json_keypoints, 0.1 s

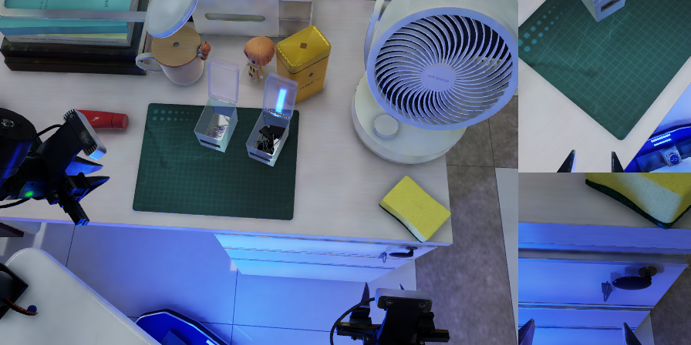R 367 -227 -13, 74 45 -50, 51 -86 -2, 53. L 241 238 126, 54 -18 -82, -33 -95 0, 21. Camera 219 -117 735, 26 23 -94, 57 -82 -5
{"right": {"points": [277.7, -280.9, 46.5, 348.1, -195.4, -12.4, 385.4, -258.0, -13.5]}, "left": {"points": [176.6, 259.9, 224.4, 234.3, 218.4, 125.5, 247.8, 257.5, 125.7]}}

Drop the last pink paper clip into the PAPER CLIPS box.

{"right": {"points": [277.6, -280.9, 46.4, 348.0, -195.3, -12.4, 385.5, -258.1, -13.5]}, "left": {"points": [176.8, 260.0, 223.0, 233.9, 218.0, 124.0, 247.5, 257.3, 123.9]}}
